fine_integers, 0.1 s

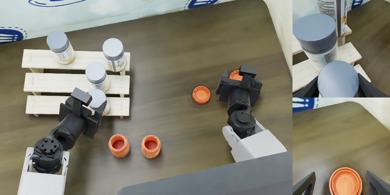R 476 -272 46, 81 -32 -49, -37 -93 0, 71. L 449 149 145, 67 -55 -50, -63 -77 0, 51. Camera 160 68 1065, 28 -6 -96, -19 -98 0
47577,-27190,4634,25157,-4844,14744,7117,44907,14851,14506,23223,-8234,13331,5090

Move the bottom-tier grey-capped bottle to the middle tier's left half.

46369,-26980,6922,25199,-4819,14547,7222,44603,14988,14866,23223,-8234,13331,3636
